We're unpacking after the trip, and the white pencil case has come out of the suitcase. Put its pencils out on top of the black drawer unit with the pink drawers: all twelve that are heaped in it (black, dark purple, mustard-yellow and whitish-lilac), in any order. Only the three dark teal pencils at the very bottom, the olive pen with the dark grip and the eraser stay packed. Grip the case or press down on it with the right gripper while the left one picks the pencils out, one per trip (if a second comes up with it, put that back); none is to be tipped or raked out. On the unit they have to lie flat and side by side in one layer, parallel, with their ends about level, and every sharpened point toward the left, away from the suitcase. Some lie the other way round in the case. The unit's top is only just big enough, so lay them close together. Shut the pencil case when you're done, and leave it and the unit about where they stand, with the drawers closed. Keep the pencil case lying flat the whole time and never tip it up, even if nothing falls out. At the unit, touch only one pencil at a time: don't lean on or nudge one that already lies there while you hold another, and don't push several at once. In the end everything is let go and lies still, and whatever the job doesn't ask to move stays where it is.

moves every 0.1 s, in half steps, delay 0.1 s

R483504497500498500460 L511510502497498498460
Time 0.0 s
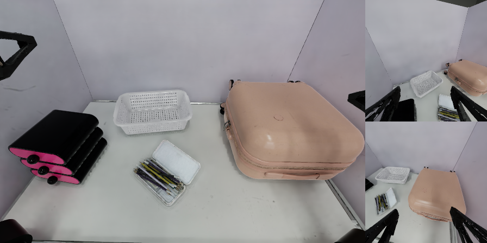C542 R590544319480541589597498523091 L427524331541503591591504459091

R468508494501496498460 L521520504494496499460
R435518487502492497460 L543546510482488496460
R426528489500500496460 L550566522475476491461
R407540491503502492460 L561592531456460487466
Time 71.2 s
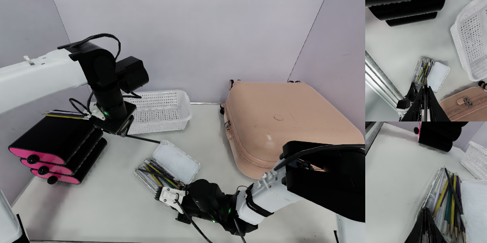C542 R487646316421548539526469591000 L447592346495597523533480592005

R503504499 L327434557539476510496
R503504499 L323456557540478511496
R502504501 L323472557538480512496
R502504501 L326480559538484512496
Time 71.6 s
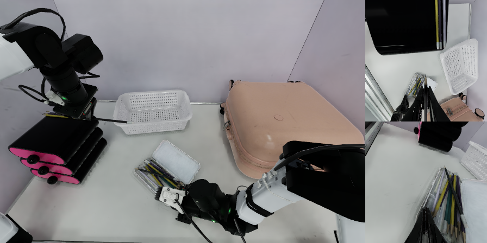C542 R487646316421548539526469591000 L423587352488594533520470593005

R503504499 L330486561534486510496
R503504499 L333492563532490509496
R503504499 L358510564526496507496
R503504499 L383526566520502506496
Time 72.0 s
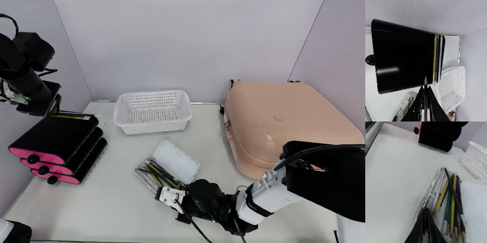C542 R487646316421548539526469591000 L394589359480590539509462592005

R503504499 L423534563515510502496
R502504501 L447538561511512502496
R502504501 L469536554506512501496
R503504499 L481530545506510501496
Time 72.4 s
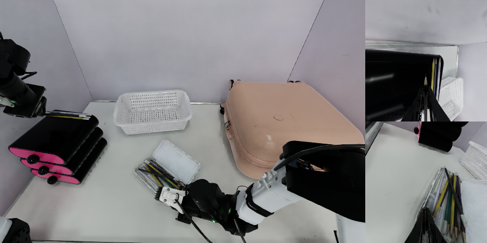C542 R487646316421548539526469591000 L382597366480590540510461592005

R503504499 L490512531509506501496
R503504499 L496502521511504502496
R503504499 L497500508505502503496
R503504499 L497502498500500507496
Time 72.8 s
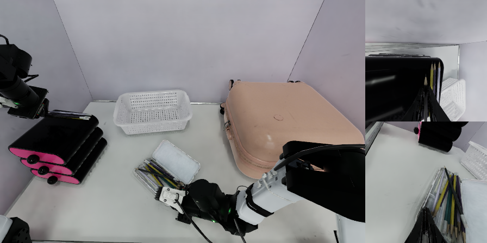C542 R487646316421548539526469591000 L381598367481589541512461591005

R503504499 L497500498
R503504499 L497500498
R503504499
R503504499
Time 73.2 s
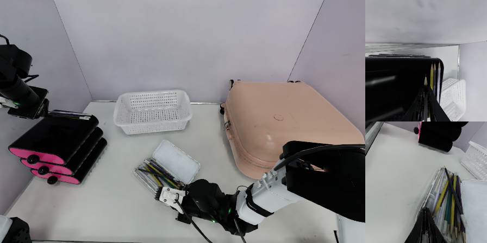C542 R487646316421548539526469591000 L381598367480589541512461591005

R503504499
R502504501
R502504501
R502504501
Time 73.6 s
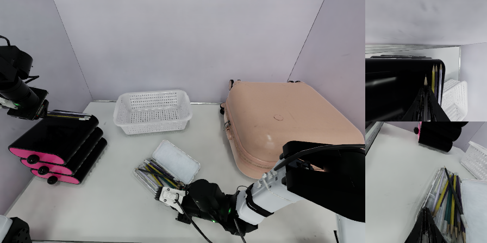C542 R487646316421548539526469591000 L380599367478589539512463592005

R503504499 L501494503
R503504499 L502494504
R503504499 L502494504
R503504499 L502492504
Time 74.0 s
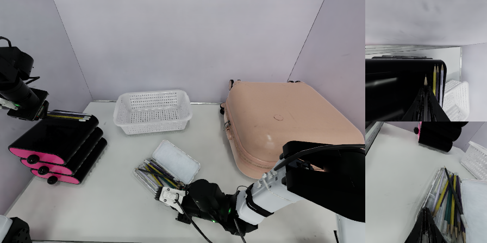C542 R487646316421548539526469591000 L380600366478590539512463592005

R503504499 L502492504
R503504499 L501490506
R503504499 L496496518509502496496
R503504499 L490500534513502494496
R502504501 L486506538512502496496
R502504501 L486514538509502494496
R503504499 L485518531506502494496
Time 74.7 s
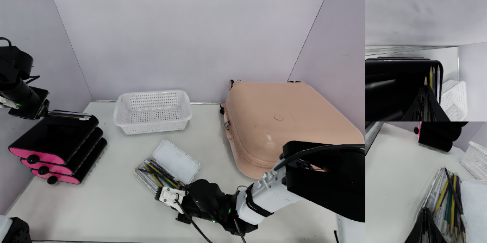C542 R487646316421548539526469591000 L379600370478588542513460591005

R503504499 L490518524504502493496
R502504501 L494512517503502495496
R503504499 L496506514503500495496
R503504499 L497510505498500496514
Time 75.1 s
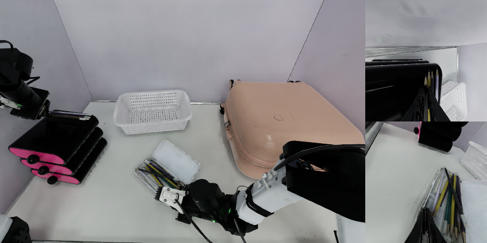C542 R487646316421548539526469591000 L378601371478588543514459590005

R502504501 L497512498495498497509
R503504499 L497512498495498497508
R503504499 L497510498
R503504499 L497510498
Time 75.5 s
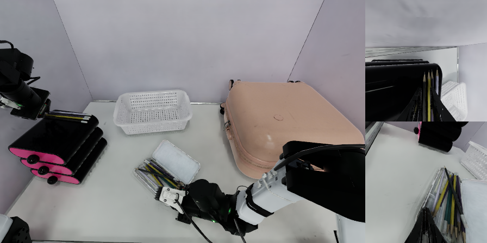C542 R487646316421548539526469591000 L378601371478588543514460590014

R503504499 L497510498
R502504501 L495500492
R503504499 L494490487497498498500
R503504499 L500466474501498498500
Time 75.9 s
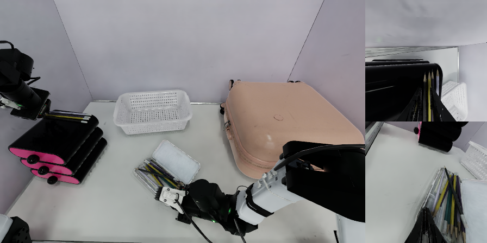C542 R487646316421548539526469591000 L378602370478588541514461591014

R502504501 L505438465
R503504499 L545416458507500500500
R503504499 L585400452509502501500
R503504499 L634410452504506498500
